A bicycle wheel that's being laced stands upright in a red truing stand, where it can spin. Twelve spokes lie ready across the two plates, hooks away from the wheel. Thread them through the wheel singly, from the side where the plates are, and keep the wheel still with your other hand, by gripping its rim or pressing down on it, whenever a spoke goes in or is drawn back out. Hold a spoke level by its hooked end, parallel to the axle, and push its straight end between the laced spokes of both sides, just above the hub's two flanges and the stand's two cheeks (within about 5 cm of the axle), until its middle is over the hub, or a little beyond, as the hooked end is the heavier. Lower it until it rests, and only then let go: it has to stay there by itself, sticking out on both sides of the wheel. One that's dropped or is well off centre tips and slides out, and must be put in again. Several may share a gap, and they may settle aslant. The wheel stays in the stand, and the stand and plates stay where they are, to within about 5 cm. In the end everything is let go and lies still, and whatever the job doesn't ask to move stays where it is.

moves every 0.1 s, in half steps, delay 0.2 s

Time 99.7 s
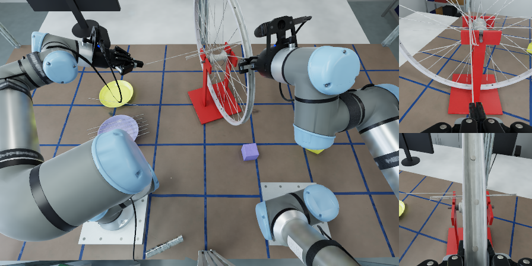C563 R534614370473565571594500535024 L446646398578555531537500407004

L546500517
L548500517
L542500515
L544500517
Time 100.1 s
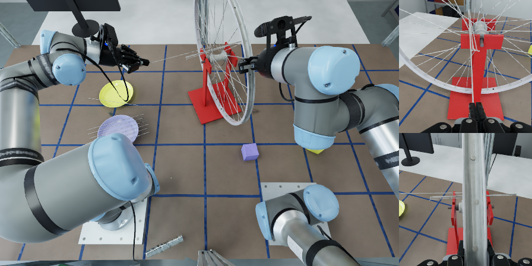C563 R534614370473565571594500535024 L451646400578555531537500407004

L544500517
L544500517
L546500517
L546500517
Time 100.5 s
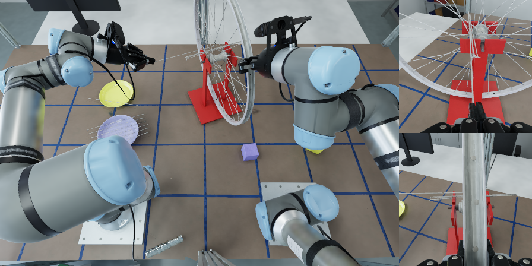C563 R534614370473565571594500535024 L457646402578555531537500407004

L548500517
L548500517
L542502515
L542502515
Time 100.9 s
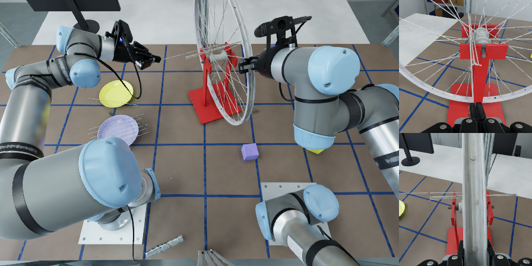C563 R534614370473565571594500535024 L462646404578555531537500407004

L542502515
L544502517
L546502517
L546500517
